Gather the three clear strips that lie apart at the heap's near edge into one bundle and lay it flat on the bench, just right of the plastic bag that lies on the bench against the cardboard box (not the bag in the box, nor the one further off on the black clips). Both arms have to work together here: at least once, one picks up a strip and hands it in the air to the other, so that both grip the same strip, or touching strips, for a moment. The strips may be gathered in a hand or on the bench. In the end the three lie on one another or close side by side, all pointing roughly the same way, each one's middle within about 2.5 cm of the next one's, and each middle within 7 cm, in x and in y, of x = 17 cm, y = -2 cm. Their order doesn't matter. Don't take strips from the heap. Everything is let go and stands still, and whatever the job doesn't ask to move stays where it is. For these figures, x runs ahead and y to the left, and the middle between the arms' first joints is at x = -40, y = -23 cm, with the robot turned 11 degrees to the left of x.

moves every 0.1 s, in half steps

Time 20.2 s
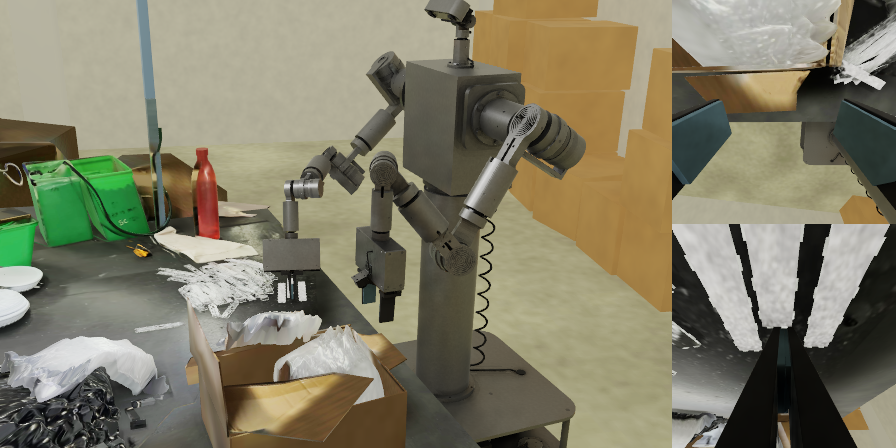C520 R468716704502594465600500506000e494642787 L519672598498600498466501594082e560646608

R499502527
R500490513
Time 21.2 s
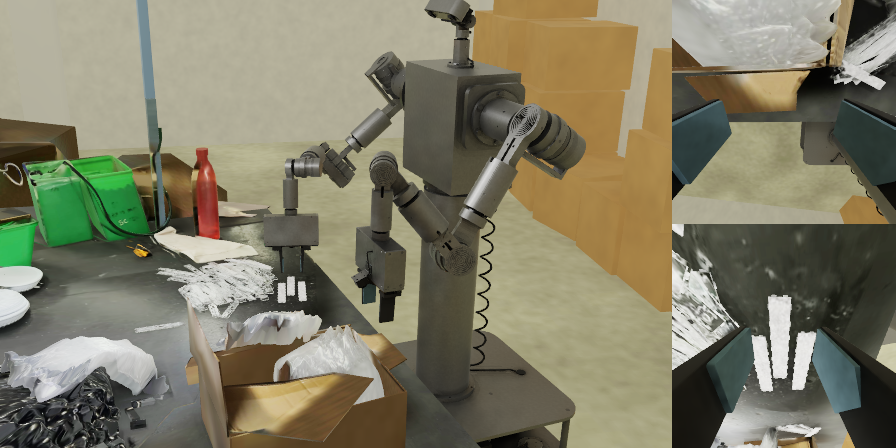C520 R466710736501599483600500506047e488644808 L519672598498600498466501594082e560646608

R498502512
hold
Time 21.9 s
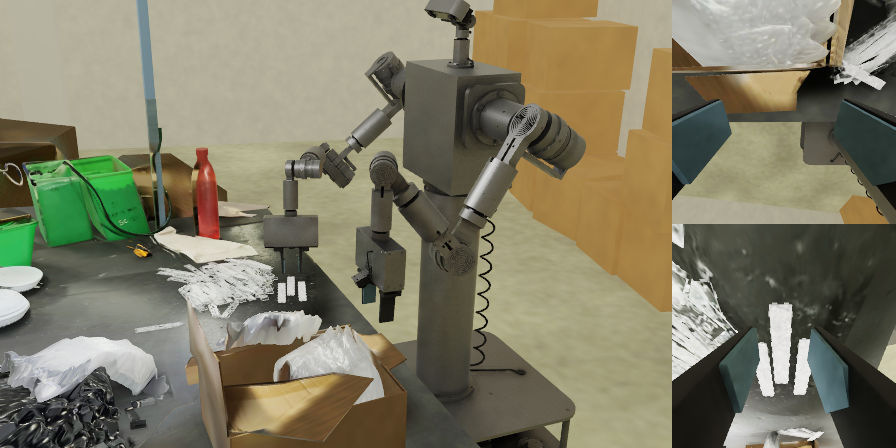C520 R466711736500599483600501505038e488645808 L519672598498600498466501594082e560646608

R500524496
R501522498
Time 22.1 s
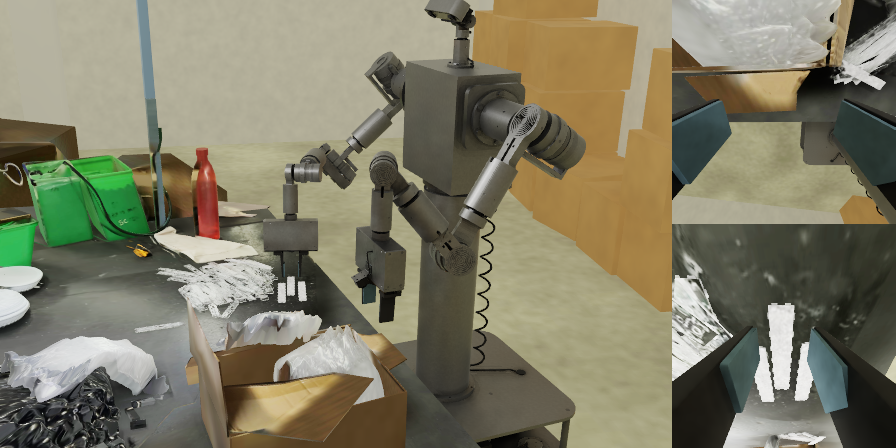C520 R466714736500599483600501505038e489645807 L519672598498600498466501594082e560646608

R502518501
R502510501
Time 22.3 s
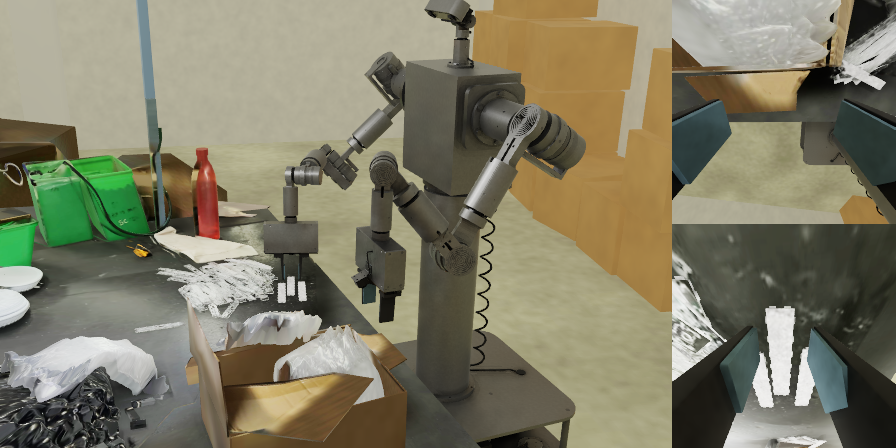C520 R466715736500599483600501505038e489646807 L519672598498600498466501594082e560646608

R500502500
hold
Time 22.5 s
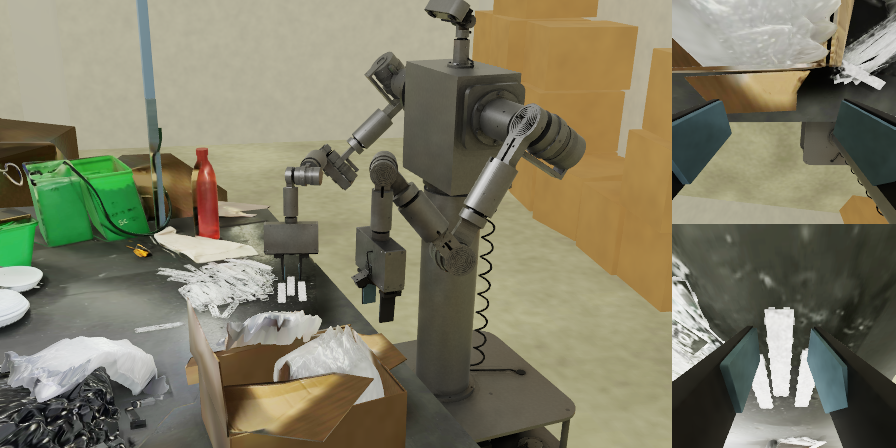C520 R466716736500599483600500505038e489646807 L519672598498600498466501594082e560646608

hold
R501504498499498497500
R500506500
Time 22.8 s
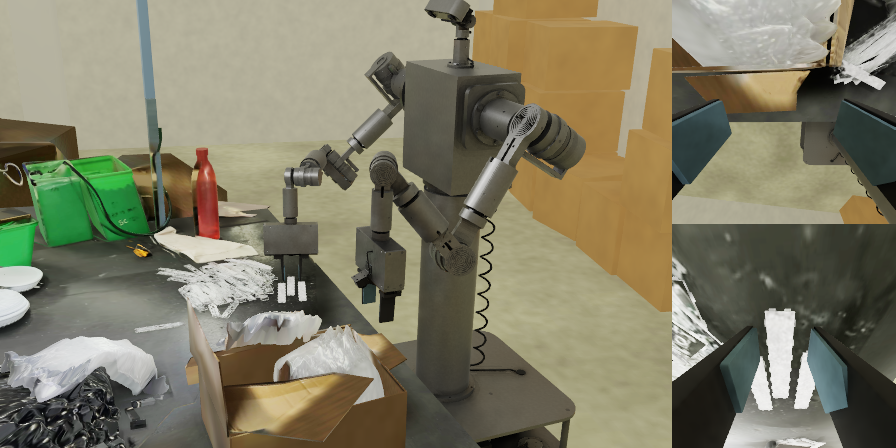C520 R466716736501599483600500506038e489646807 L519672598498600498466501594082e560646608

R500504500
R500504500
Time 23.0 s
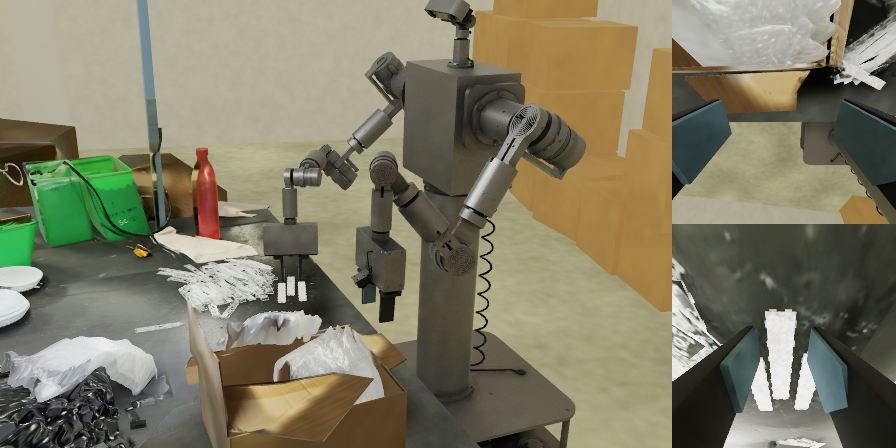C520 R466717736501599483600500506038e489646807 L519672598498600498466501594082e560646608

R500502500500500500462
R500500500500500500462
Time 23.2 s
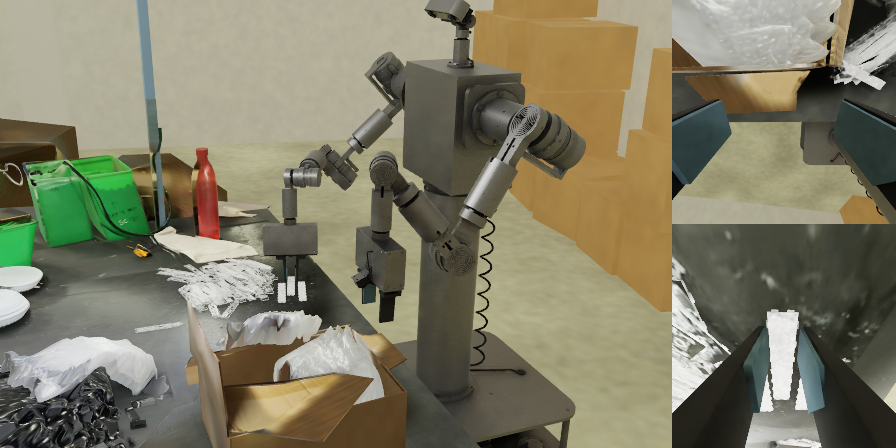C520 R465717736501599483600500506020e489646807 L519672598498600498466501594082e560646608

R500500500500500500478
R500500500500500500483
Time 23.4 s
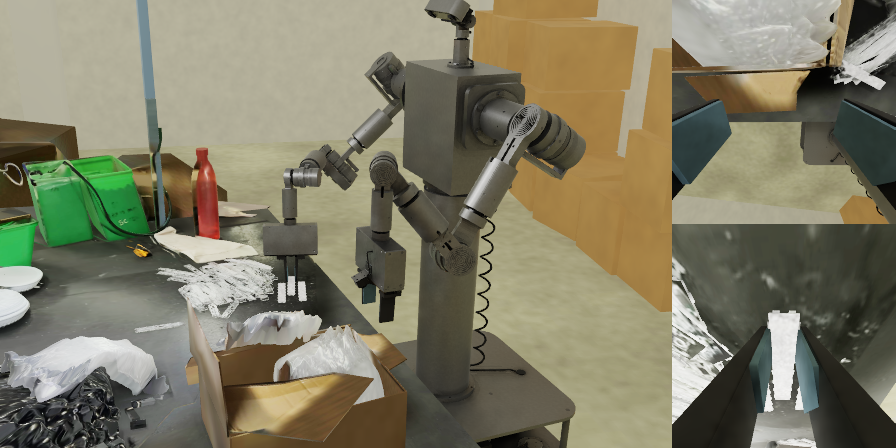C520 R465717736501599483600500506018e489646807 L519672598498600498466501594082e560646608

R500482496500500500483
R499466491500500500483
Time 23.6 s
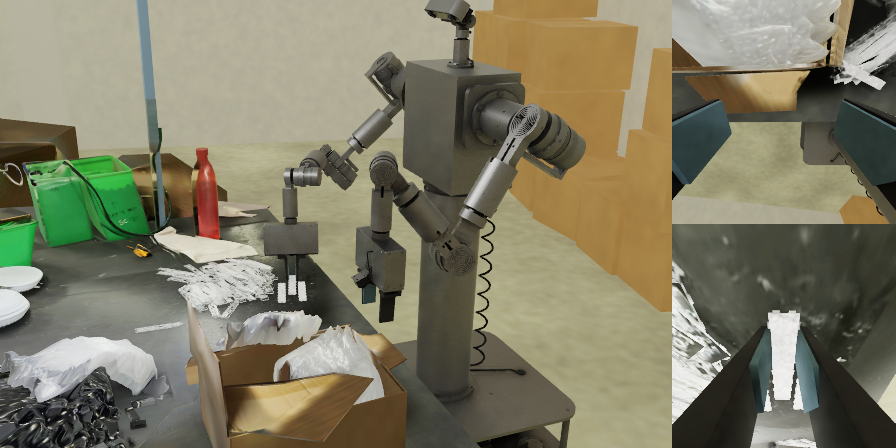C520 R466715736502599483600499506018e489645806 L519672598498600498466501594082e560646608

R496468475
R494476459500498500490
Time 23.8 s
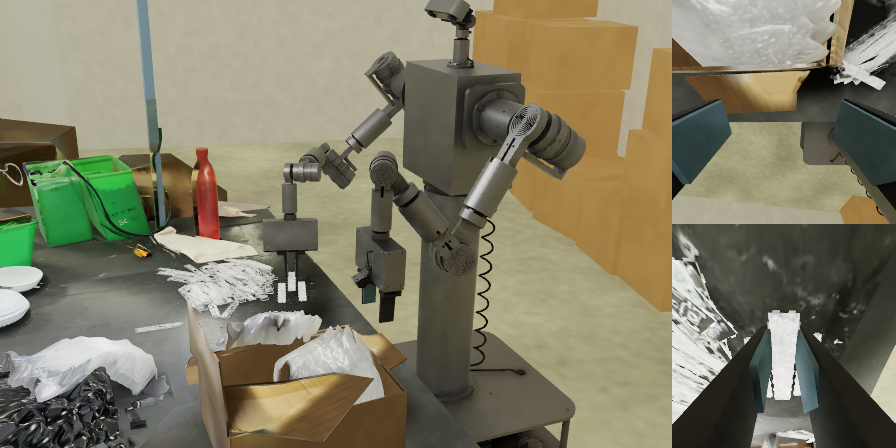C520 R466712732502599483600499506018e488644804 L519672598498600498466501594082e560646608

R493486450
R494494447499496502490
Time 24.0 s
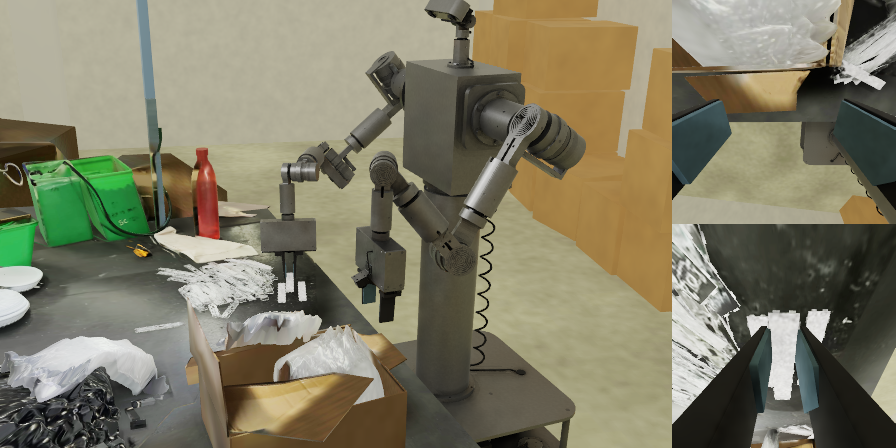C520 R465711729502599483600499507018e487642800 L519672598498600498466501594082e560646608

R498498470
R500498494
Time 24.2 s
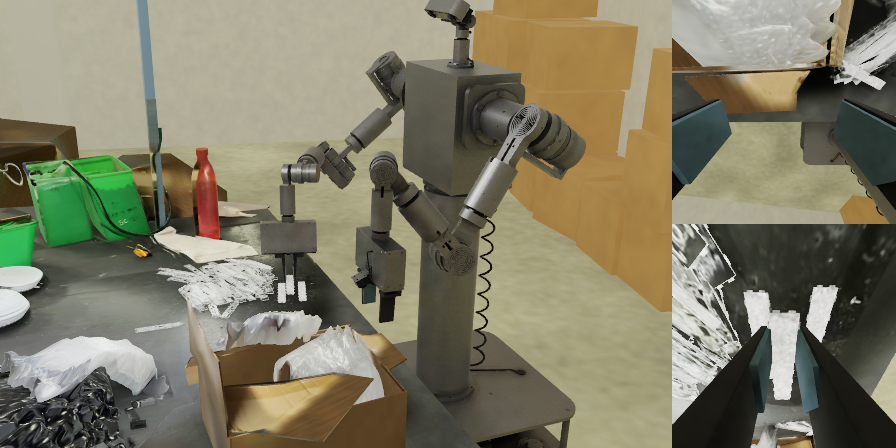C520 R465710724502598482600500508018e488641796 L519672598498600498466501594082e560646608

hold
hold
R511502504
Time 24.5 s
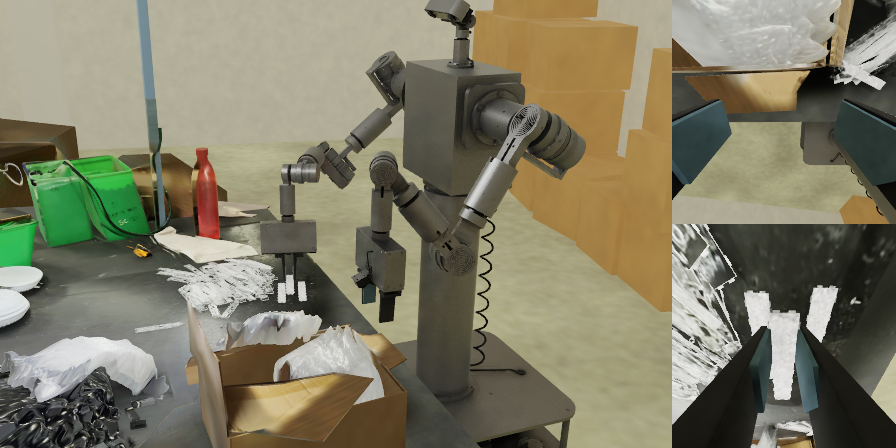C520 R465710724502598482600500508018e488641796 L519672598498600498466501594082e560646608

R524504509
R534512511
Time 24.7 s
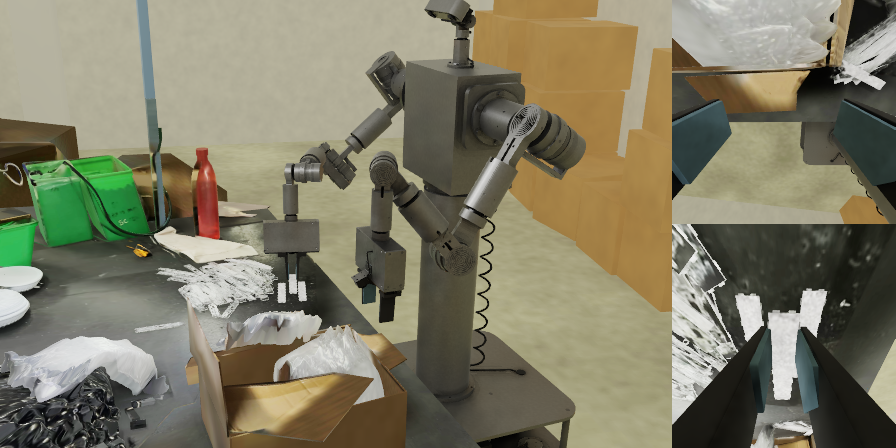C520 R468710725501598482600500508018e489642798 L519672598498600498466501594082e560646608

R538520514
R528526510
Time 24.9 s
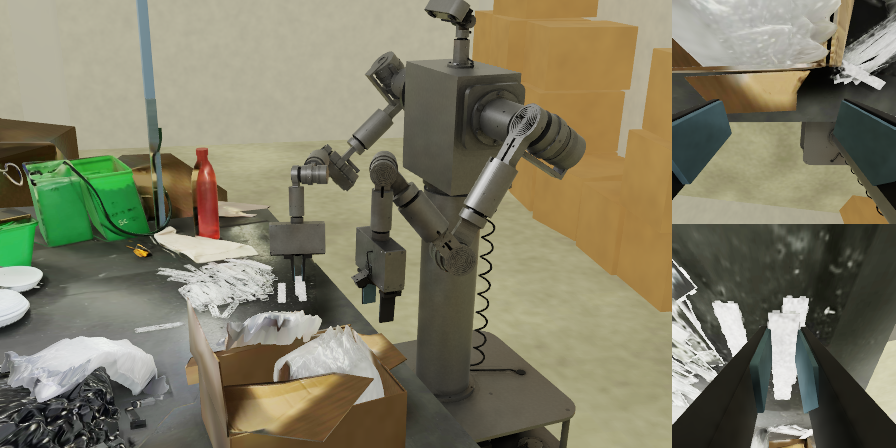C520 R472713726501598482600500509018e490645799 L519672598498600498466501594082e560646608

R515528506
R506516502500500500515
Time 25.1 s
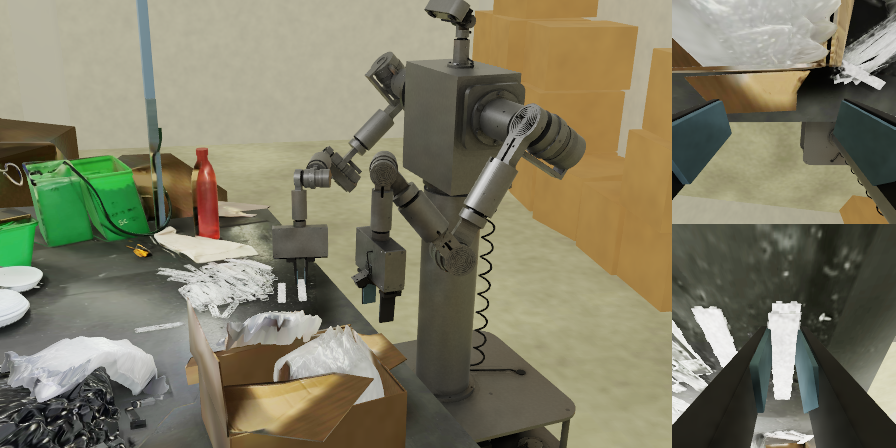C520 R473715727502598482600500509020e491646800 L519672598498600498466501594082e560646608

R504506501501500498515
R500502500500500500509
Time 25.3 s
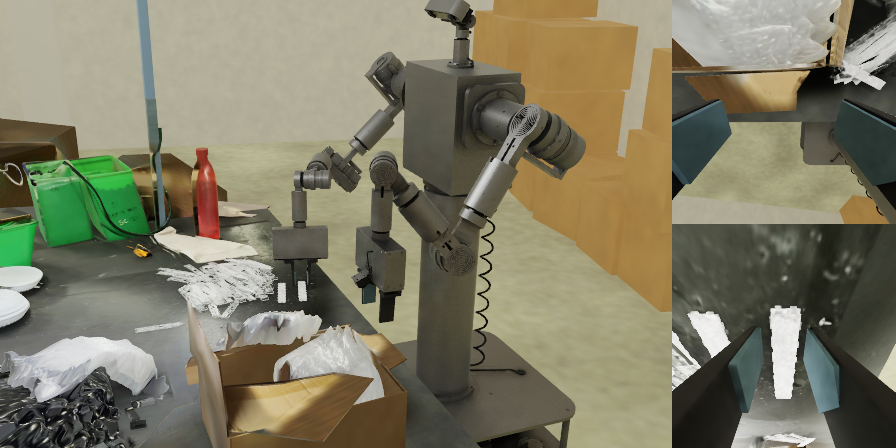C520 R473716727502598483600500508032e491646800 L519672598498600498466501594082e560646608

hold
R495484492498500499515
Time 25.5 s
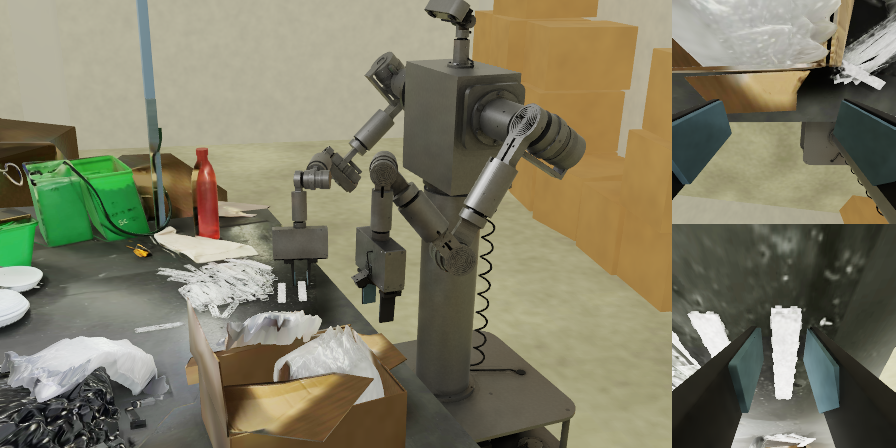C520 R473716727502598483600500508037e491646800 L519672598498600498466501594082e560646608

R490466481496502499515
R477466459494502500505
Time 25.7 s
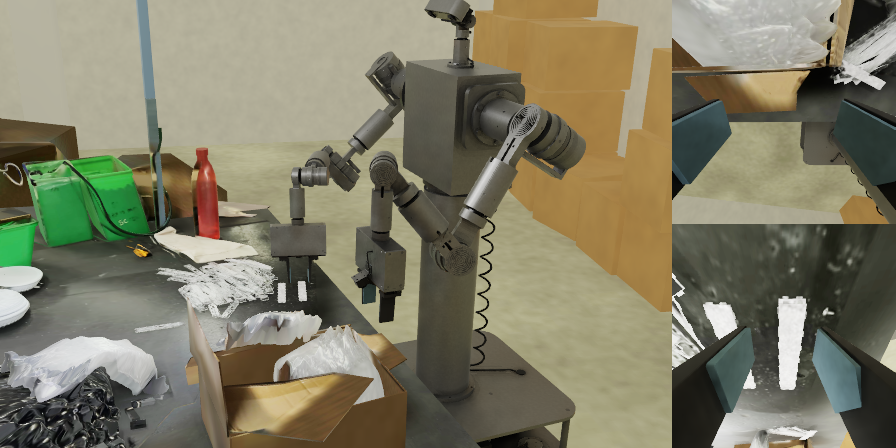C520 R471712725502598481600500508047e490644798 L519672598498600498466501594082e560646608

R467470439494500500500
R463480431494500500500
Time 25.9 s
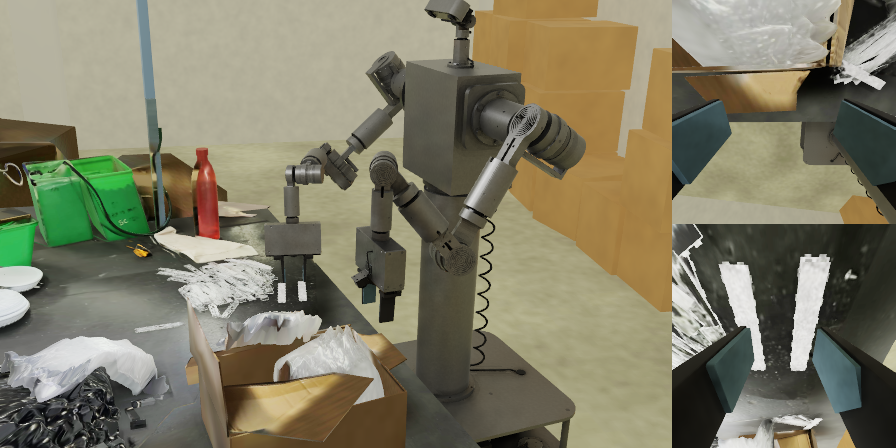C520 R467710718502598479600499508047e489640792 L519672598498600498466501594082e560646608

R462488429491500501500
R470498442494500500500
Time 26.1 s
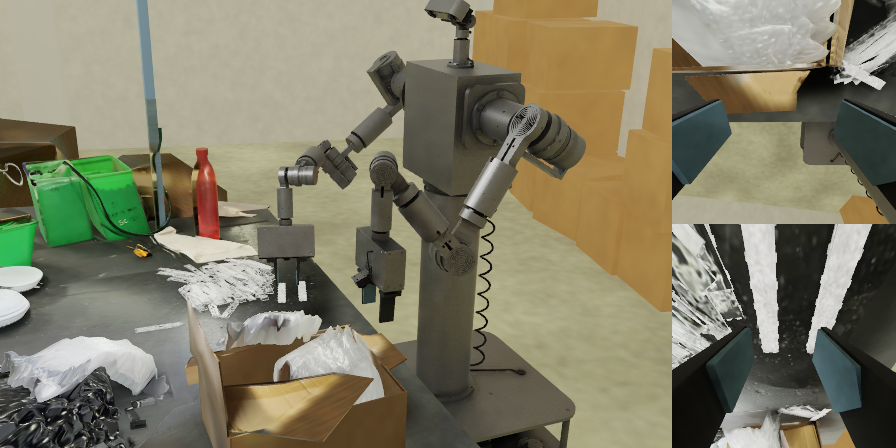C520 R464709712502597476600500508047e489637787 L519672598498600498466501594082e560646608

R479504454
R487502476
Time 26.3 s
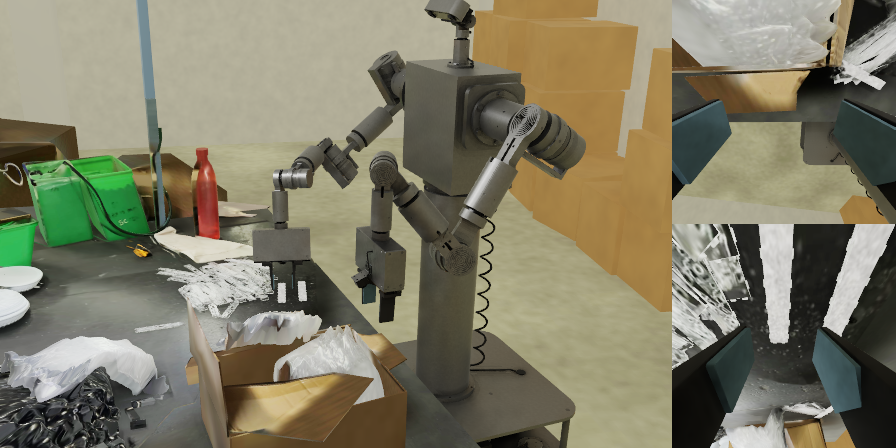C520 R462709706503597475600499508047e490634781 L519672598498600498466501594082e560646608

R498498495
hold
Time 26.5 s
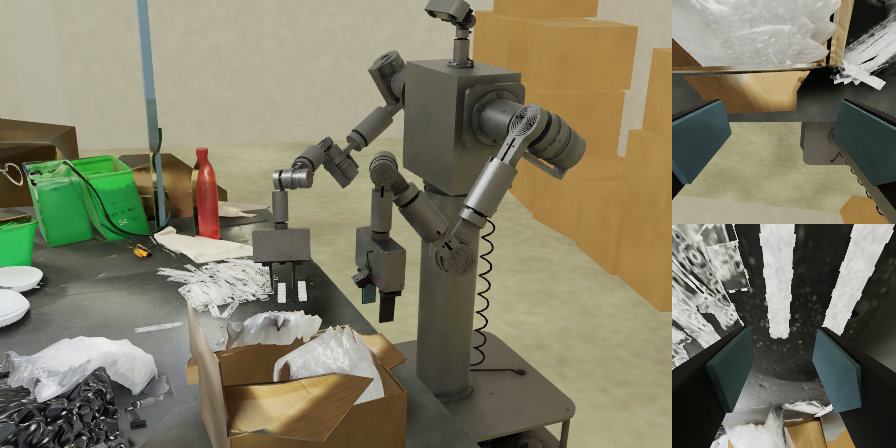C520 R462709706503597475600499508047e490633779 L519672598498600498466501594082e560646608

hold
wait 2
R500508500497500501487
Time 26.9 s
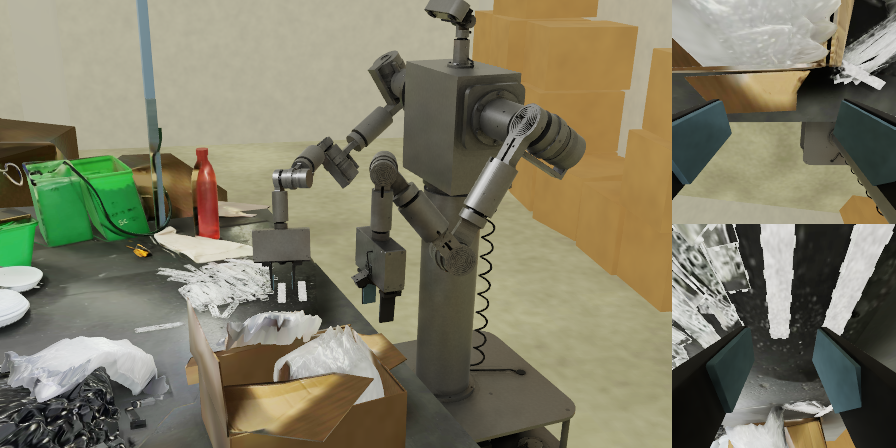C520 R462709706502597474600500508043e490633780 L519672598498600498466501594082e560646608

R500514500497500501487
R499520502500500500495
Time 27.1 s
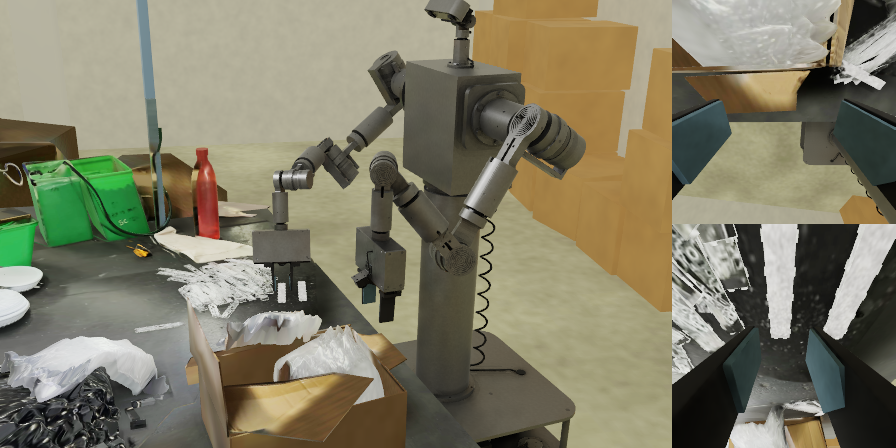C520 R461711706502596474600500508036e491634780 L519672598498600498466501594082e560646608

R500524500
R503520499
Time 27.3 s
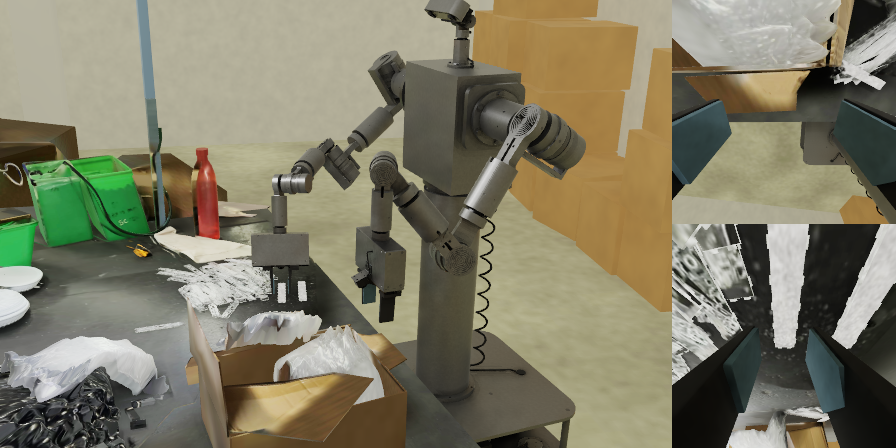C520 R461713706501597474600501508036e491634779 L519672598498600498466501594082e560646608

R502516501
R500510500
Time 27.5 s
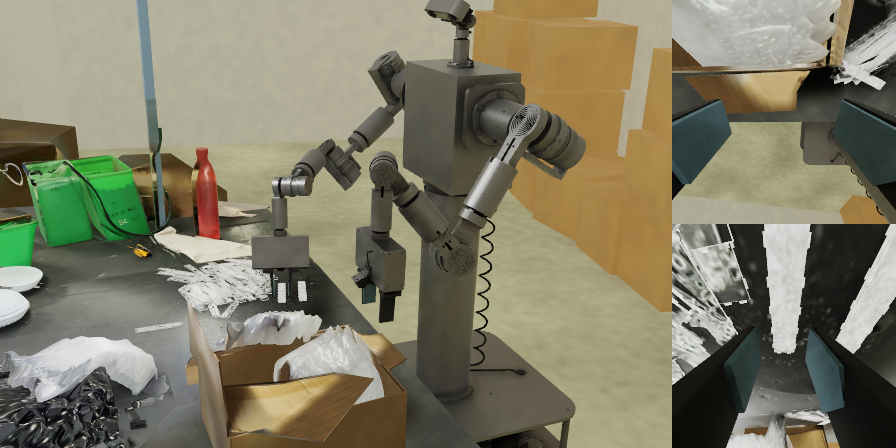C520 R461715706502597474600500508035e492635779 L519672598498600498466501594082e560646608

hold
hold
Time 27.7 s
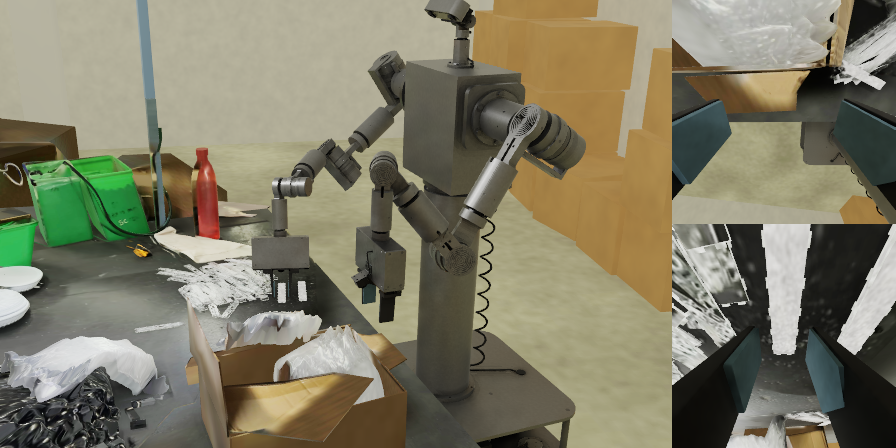C520 R461715706502597474600500508035e492635778 L519672598498600498466501594082e560646608

hold
R500504500
R500510500
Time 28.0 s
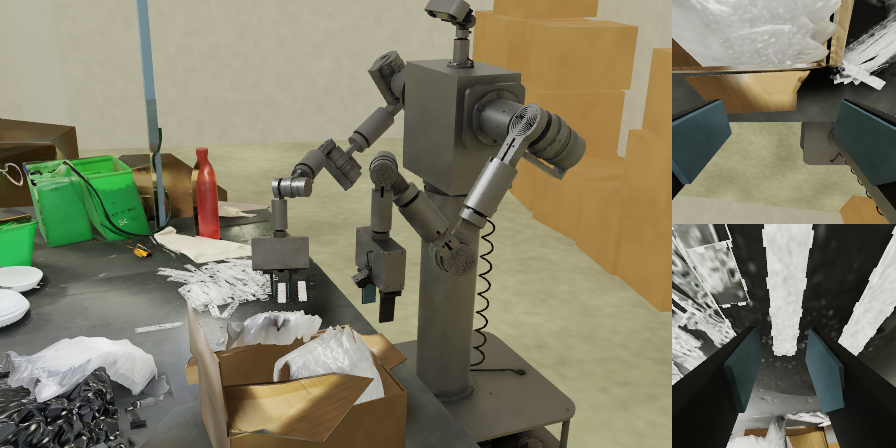C520 R460715706502597474600500508035e492635778 L519672598498600498466501594082e560646608

R502508501
hold
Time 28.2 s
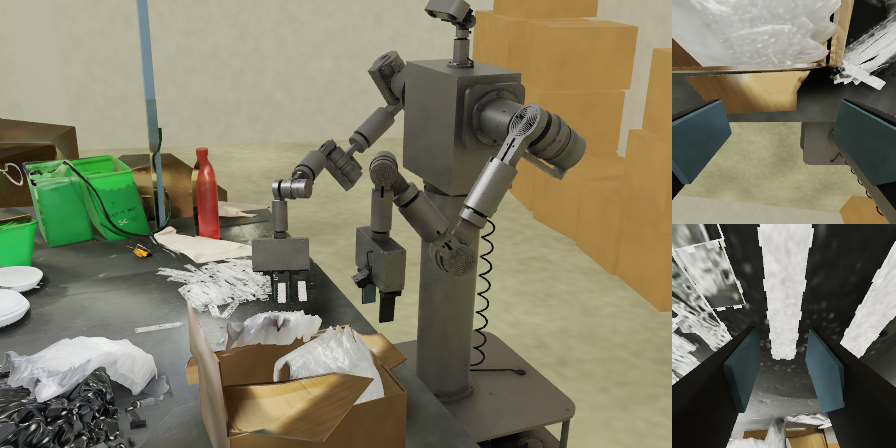C520 R461716706502597474600500508035e493635778 L519672598498600498466501594082e560646608

R500502500500502500464
R500502500500502500464
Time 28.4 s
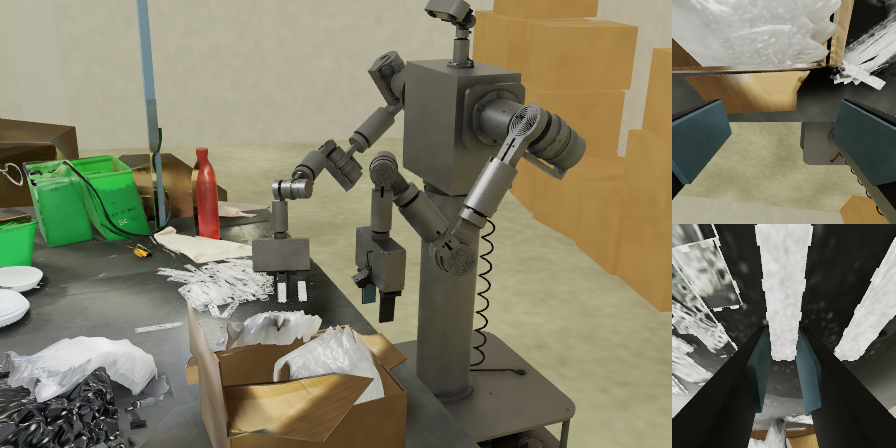C520 R461716706502597474600500507020e493635778 L519672598498600498466501594082e560646608

R500500500500500500480
R500500500500500500483e490492505
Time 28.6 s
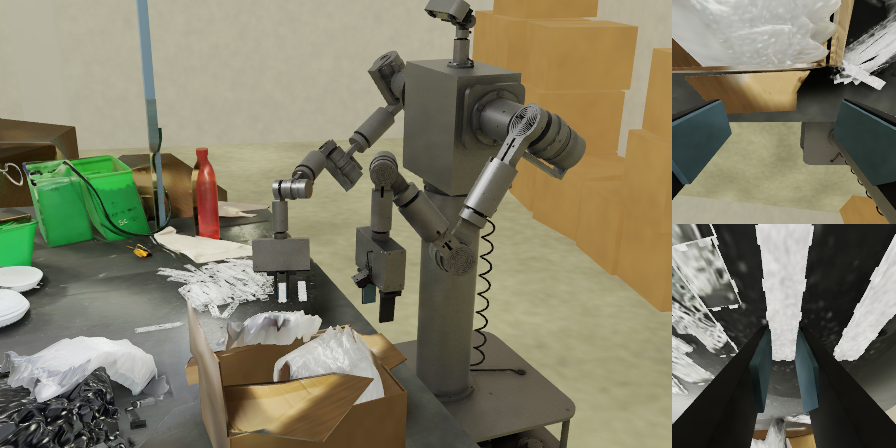C520 R461716706502597474600500507018e493635778 L519672598498600498466501594082e560646608

R502482501500500500483e483490513
R499466504500502500483
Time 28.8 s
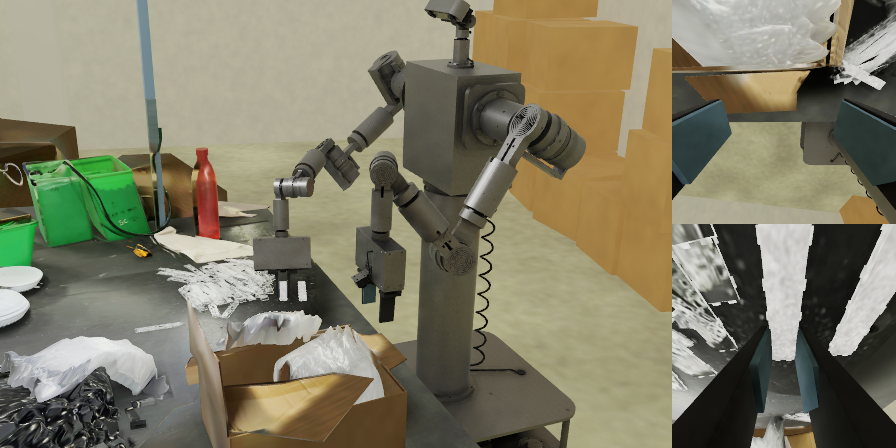C520 R462714706502597474600500507018e491634780 L519672598498600498466501594082e560646608

R511468506500500500490
R521476512
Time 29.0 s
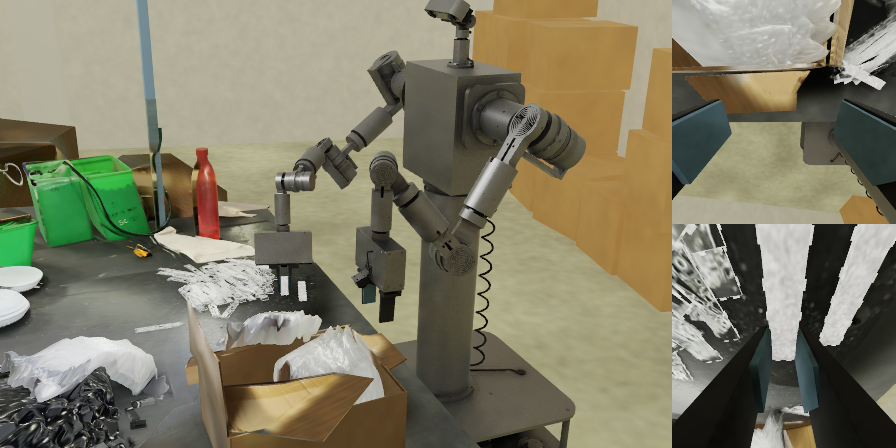C520 R463710707502597474600500507018e490635782 L519672598498600498466501594082e560646608

R516490508
R508500503
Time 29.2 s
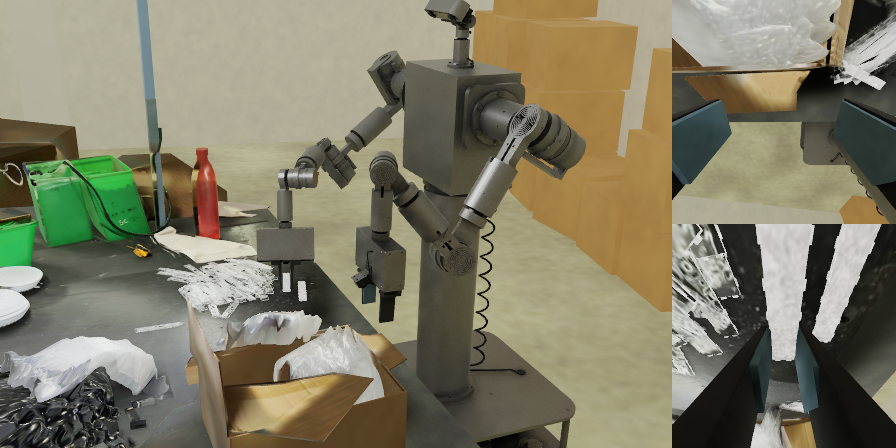C520 R464709707501597474600501508018e489635784 L519672598498600498466501594082e560646608

R504502500
R504502500
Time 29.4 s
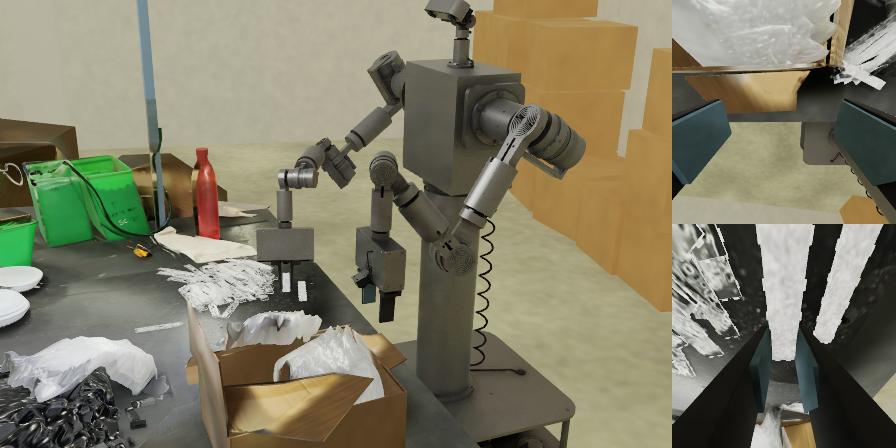C520 R464709707501597474600501508018e489635784 L519672598498600498466501594082e560646608

hold
hold
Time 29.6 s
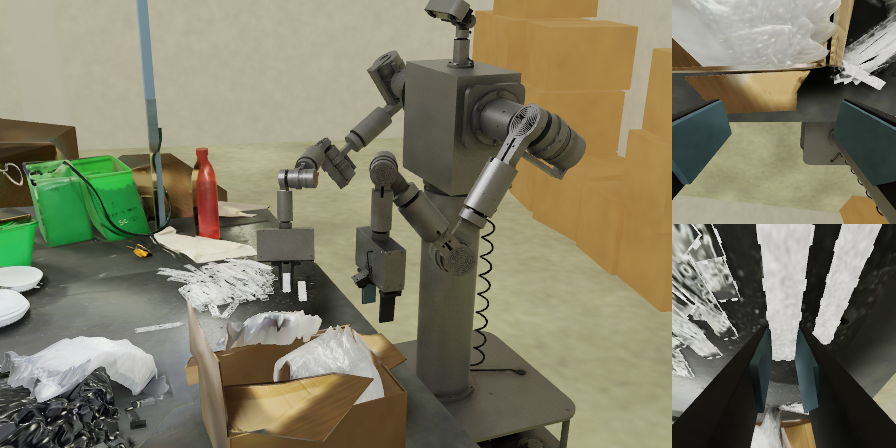C520 R464710708502597475600500508018e489635784 L519672598498600498466501594082e560646608

hold
hold
R516500504
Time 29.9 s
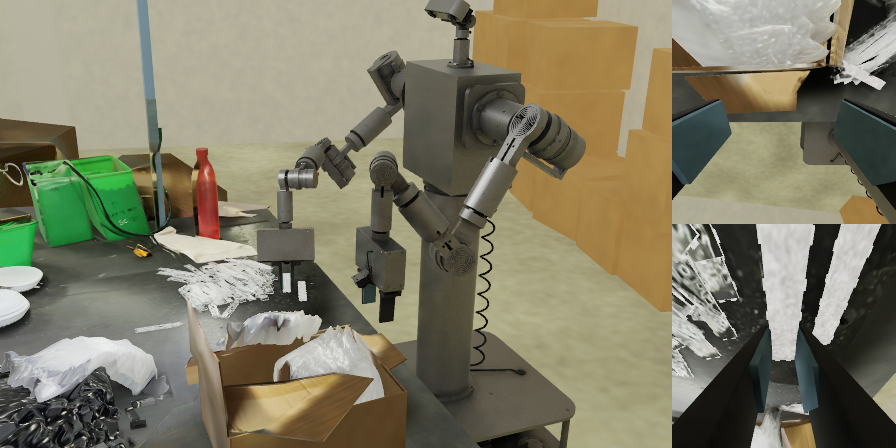C520 R465710707502597474600500507018e489635784 L519672598498600498466501594082e560646608

R530502505
R540510506
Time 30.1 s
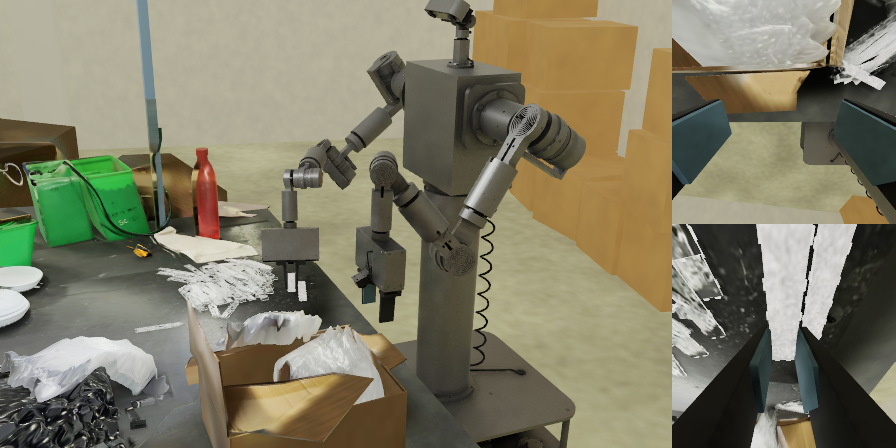C520 R468710708502597474600500507018e489637786 L519672598498600498466501594082e560646608

R549516507
R536524507
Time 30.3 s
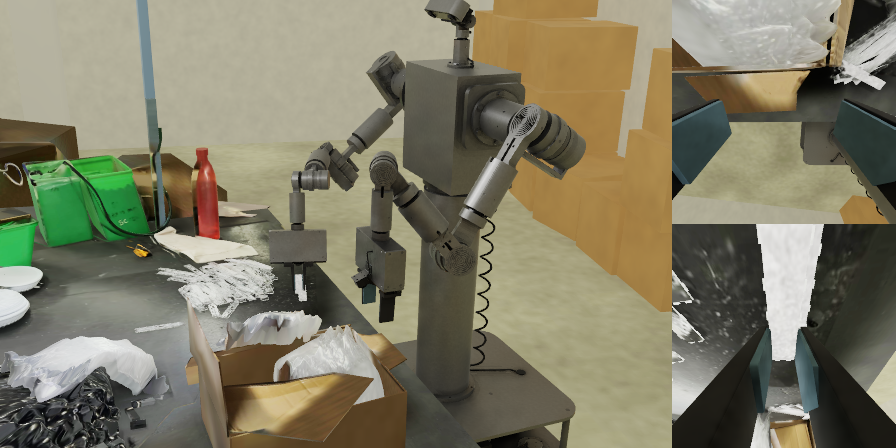C520 R472711708502597474600500507018e490639788 L519672598498600498466501594082e560646608

R520528503
R510518502500498500525
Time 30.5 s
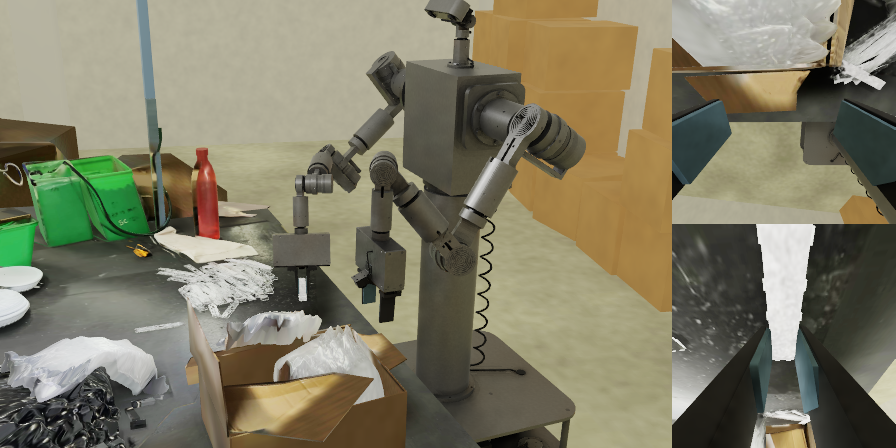C520 R475714709502597474600500508022e492641789 L519672598498600498466501594082e560646608

R504506501500498500525
R500500500500500500516
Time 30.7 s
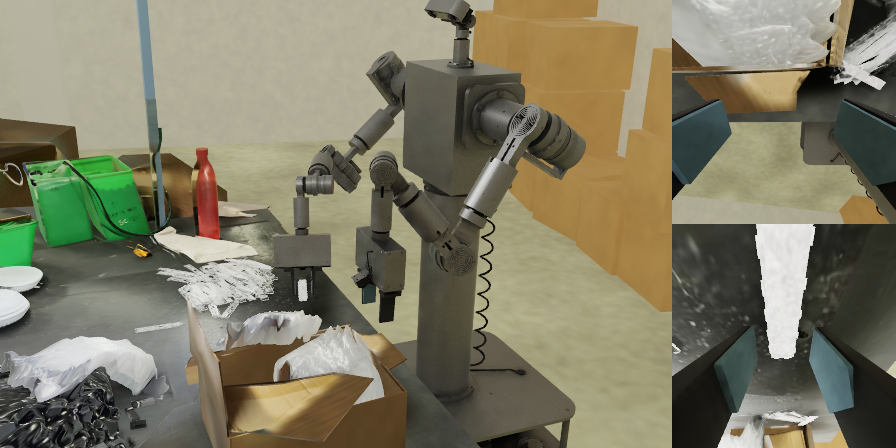C520 R475715709502597474600500508042e492641789 L519672598498600498466501594082e560646608

hold
R499496519503500499500
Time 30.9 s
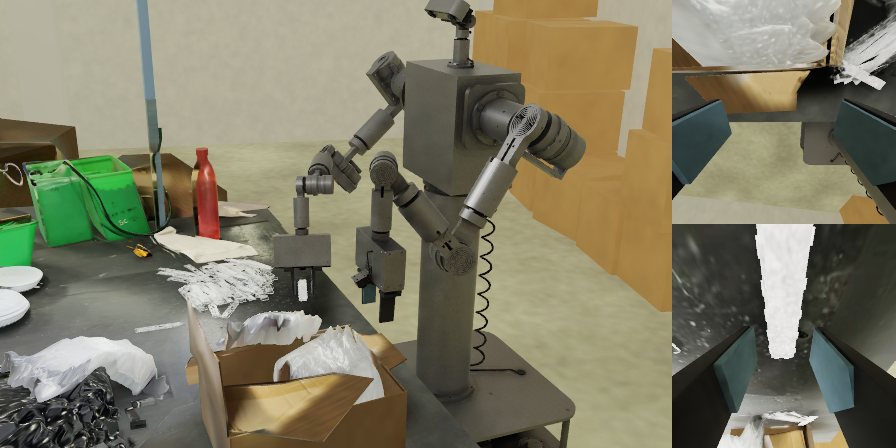C520 R475715710502597474600500508042e492641789 L519672598498600498466501594082e560646608

R496490539504500500500e480496531
R494492557508500501500e480500544
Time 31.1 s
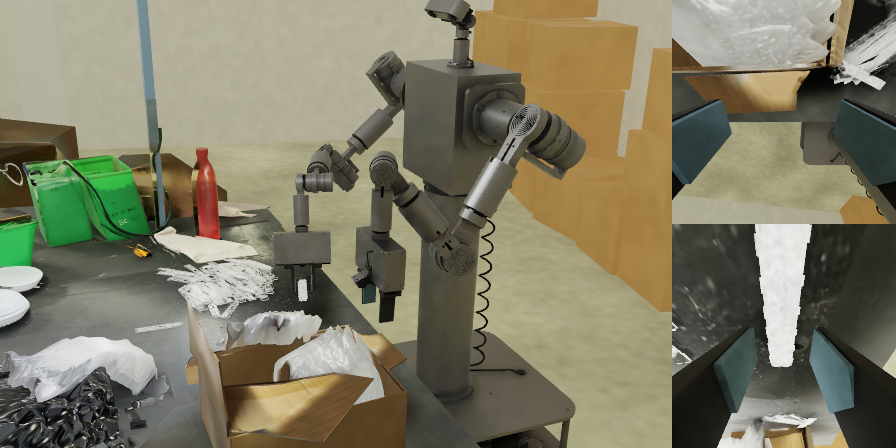C520 R475714713502597476600500508042e490642792 L519672598498600498466501594082e560646608

R491498571510500502500
R494500564508500501500
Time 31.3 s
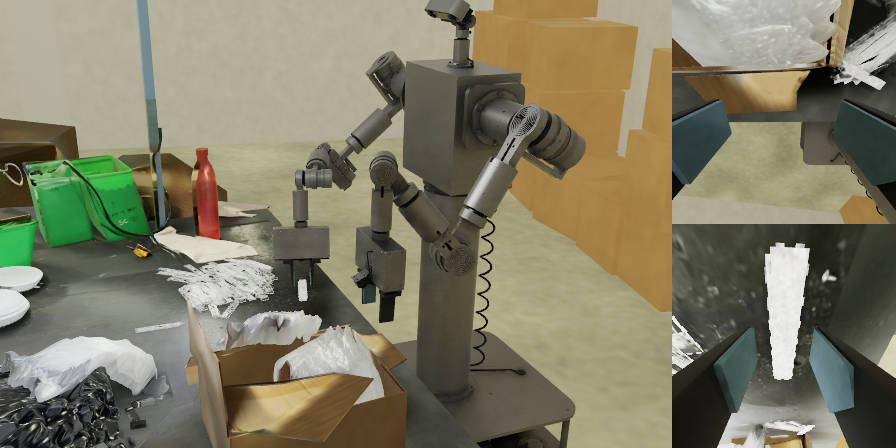C520 R474713722502598480600500508042e488642798 L519672598498600498466501594082e560646608

R495504554506500500500
R497510526
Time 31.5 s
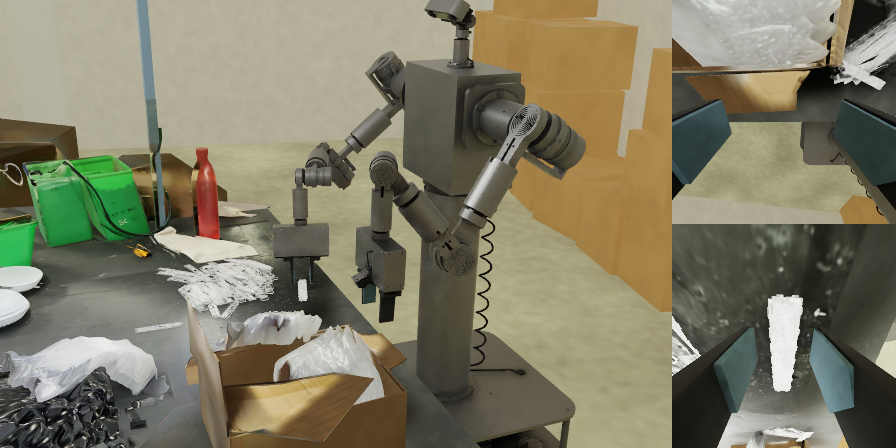C520 R474714726502598482600500509042e488643801 L519672598498600498466501594082e560646608

R499514508
R500508500
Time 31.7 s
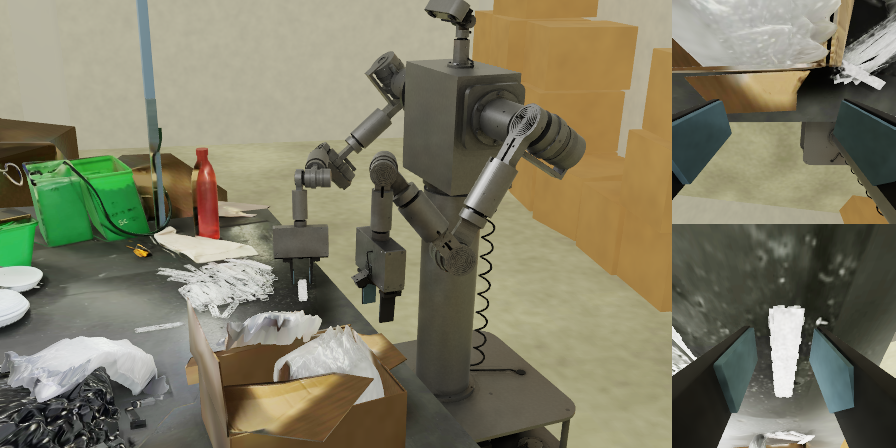C520 R473715727502598482600500508042e488643802 L519672598498600498466501594082e560646608

hold
hold
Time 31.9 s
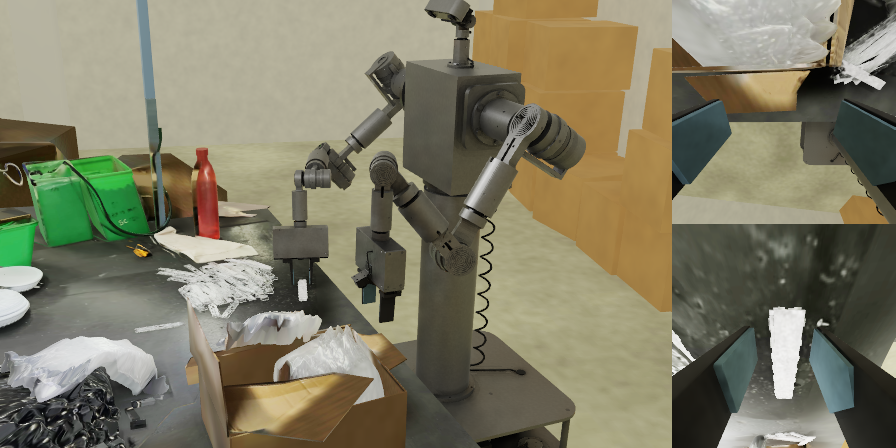C520 R473715727502598482600500508042e488643802 L519672598498600498466501594082e560646608

hold
R500504500 L495500526501512503462
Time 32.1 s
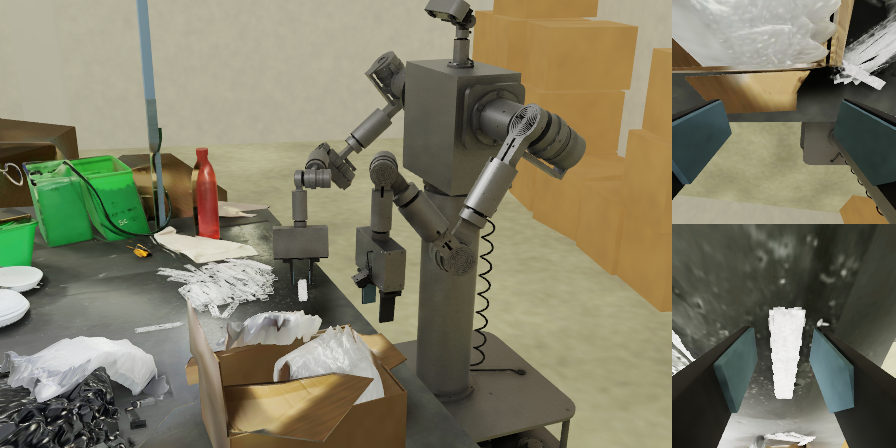C520 R473715727502598482600500508042e488643802 L519672598498600498466501594082e560646608

R500508500 L490498552502522505462
R500506500 L486500574504532508478
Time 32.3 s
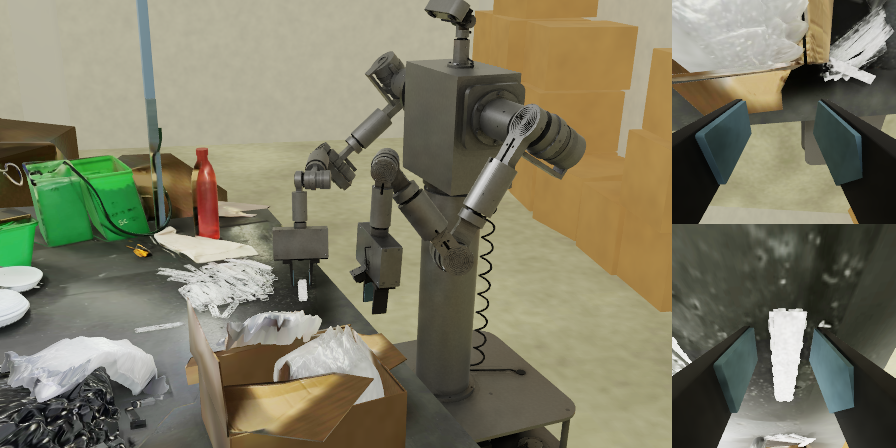C520 R473716727502598482600500508042e488643802 L517671605495600500476499597049e560648612

R500504500 L483500587505538510495
R500502500502500501460 L477502602507544511500
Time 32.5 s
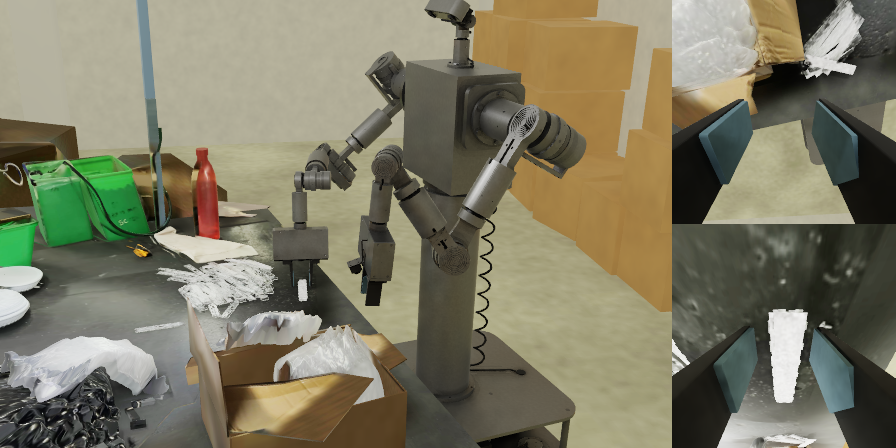C520 R473717727502598482600500508034e488643802 L515671615491600503491496600047e559649616

R502502501502500501460 L471504613507550511500
R500500500500500500474 L463508623508554514500e494506523
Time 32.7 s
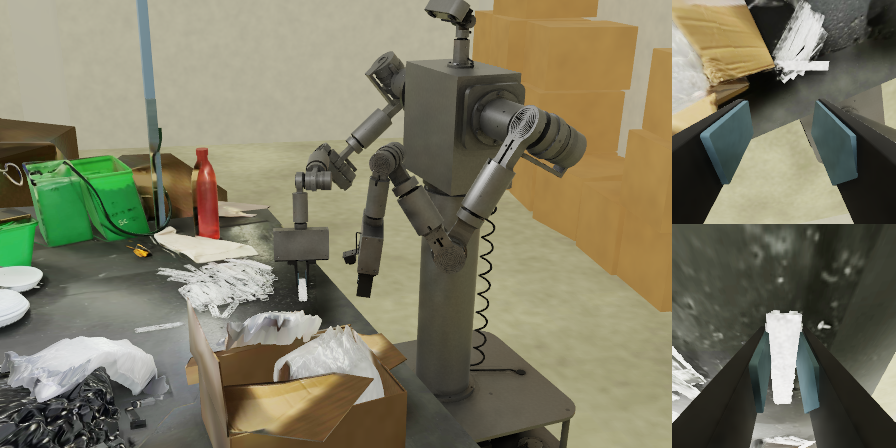C520 R474717727501599483600500508018e489643801 L512672628488599508511494599046e558650620

R500500500500500500482 L459512630507558515500e494502515
R499478497500496500482 L456518626505560515500
